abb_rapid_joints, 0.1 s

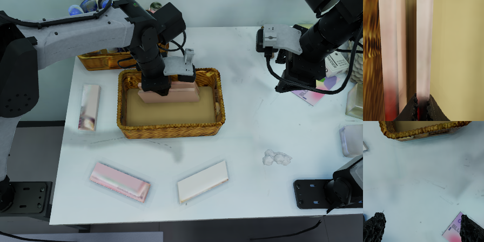R joints 31 83 84 -81 -11 -49, 216 -230 207, 3 25 -97, 99 -17 -1, 71. L joints -50 128 105 -60 14 35, 266 22 49, -12 -24 -96, -99 -4 13, 9. Camera -120 5 716, 41 -4 -91, -2 -100 3
T_ROB_R: MoveAbsJ [30.7,82.9,83.9,-81.3,-11.2,-49.0], vmax, fine, tool0;
T_ROB_R: g_MoveTo 71.5;
T_ROB_L: MoveAbsJ [-49.8,128.3,105.4,-60.1,14.2,35.4], vmax, fine, tool0;
T_ROB_L: g_MoveTo 8.6;

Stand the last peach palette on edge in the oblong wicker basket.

T_ROB_R: g_MoveTo 72.1;
T_ROB_L: MoveAbsJ [-49.8,128.4,105.4,-60.1,14.2,35.4], vmax, fine, tool0;
T_ROB_L: g_MoveTo 23.7;
